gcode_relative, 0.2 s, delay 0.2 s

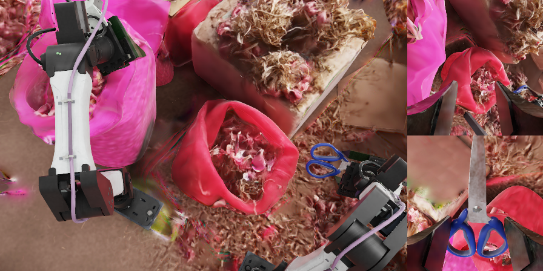R 376 -258 286, 52 17 -84, -82 -19 -55, 71. L 278 325 554, 70 -3 -71, 53 -66 54, 49. Camera -68 -54 1385, 29 16 -94, 48 -88 0

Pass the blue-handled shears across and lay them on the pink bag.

T1 G91 G1 X3.0 Y14.8 Z17.1 A3.0 B-2.9 C1.8 S30.7
T2 G91 G1 X5.9 Y-17.8 Z-1.9 A-4.7 B-3.0 C-1.3 S49.4
